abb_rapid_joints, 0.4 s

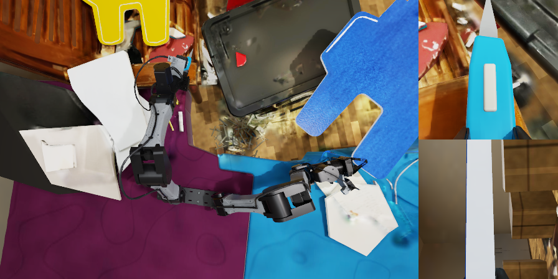R joints -64 130 64 69 8 92, 243 -622 141, 33 -94 4, 6 -3 -100, 10. L joints 7 115 79 -7 15 13, 541 120 114, 74 -16 -65, -21 -98 1, 22. Camera 217 -74 951, 5 6 -100, 12 -99 -5
T_ROB_R: MoveAbsJ [-63.6,130.1,63.5,69.2,7.8,92.3], vmax, fine, tool0;
T_ROB_R: g_MoveTo 10.3;
T_ROB_L: MoveAbsJ [7.0,115.2,79.2,-6.7,14.9,12.9], vmax, fine, tool0;
T_ROB_L: g_MoveTo 22.4;

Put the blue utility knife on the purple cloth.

T_ROB_R: g_MoveTo 0.0;
T_ROB_L: MoveAbsJ [14.3,102.7,67.9,-3.6,18.9,16.4], vmax, fine, tool0;
T_ROB_L: g_MoveTo 0.0;
